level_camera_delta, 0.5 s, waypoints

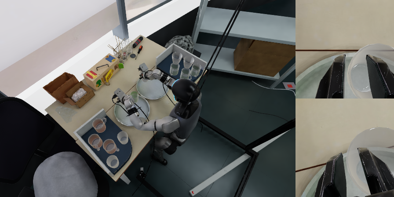R -57 1057 873, -49 64 60, 64 -20 74, 18. L -214 1061 655, -54 65 53, 65 -7 75, 21. Camera 1164, 0 85 52, 100 0 0

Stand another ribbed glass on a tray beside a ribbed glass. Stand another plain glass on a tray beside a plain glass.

R548461530505502507501 L507458465503508502500
